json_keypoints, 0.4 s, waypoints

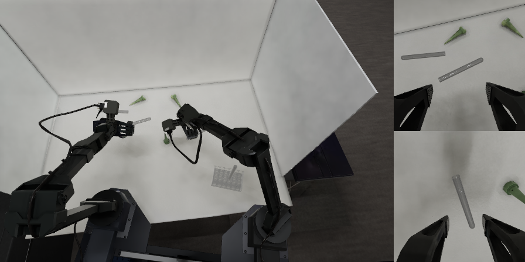R 395 27 103, 20 -9 -97, 93 33 16, 42. L 339 321 201, 71 5 -70, -1 -100 -8, 67. Camera -107 -23 990, 48 3 -87, 9 -100 2
{"right": {"points": [370.9, 37.8, 220.5, 366.3, 16.2, 98.5, 424.1, 37.1, 108.5]}, "left": {"points": [253.3, 315.2, 284.8, 338.5, 277.4, 197.4, 339.6, 364.5, 204.5]}}

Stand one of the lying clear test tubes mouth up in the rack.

{"right": {"points": [398.9, 32.8, 160.0, 403.1, -26.0, 51.0, 453.4, 9.6, 51.2]}, "left": {"points": [253.5, 315.2, 285.0, 338.8, 277.5, 197.8, 339.9, 364.6, 204.9]}}
